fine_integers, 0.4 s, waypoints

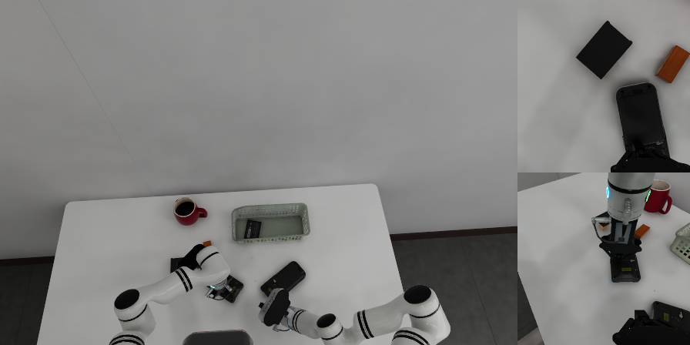R 259 -35 91, 33 48 -82, 83 -56 0, 0. L 325 96 31, 0 -1 -100, 74 -67 1, 0. Camera 71 -19 1275, 49 -1 -87, -3 -100 0
25853,-3469,9084,-24258,-12964,-7766,0,32544,9644,3110,28671,12699,1,0

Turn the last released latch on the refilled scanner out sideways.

25860,-3424,9079,-24168,-13043,-7655,0,32467,9634,2942,31376,254,-20,0
